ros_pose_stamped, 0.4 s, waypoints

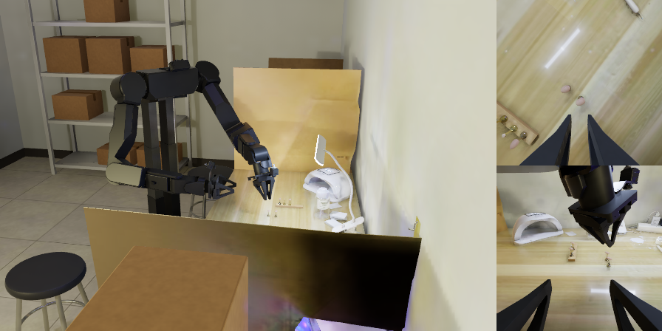R 490 -29 83, 73 68 -4, 68 -73 -1, 60. L 636 25 77, 42 -9 -90, -19 -98 1, 17. Camera 1806 -1099 797, -71 62 -34, 66 75 0
right_pose: {position: {x: 0.4903, y: -0.0289, z: 0.0831}, orientation: {x: -0.671, y: -0.260, z: -0.645, w: 0.255}}
right_gripper: {position: 0.0605}
left_pose: {position: {x: 0.6363, y: 0.0249, z: 0.0767}, orientation: {x: 0.971, y: -0.093, z: 0.219, w: 0.024}}
left_gripper: {position: 0.0167}

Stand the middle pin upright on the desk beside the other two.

right_gripper: {position: 0.0612}
left_pose: {position: {x: 0.6378, y: 0.0222, z: 0.0833}, orientation: {x: 0.969, y: -0.096, z: 0.228, w: 0.022}}
left_gripper: {position: 0.0157}
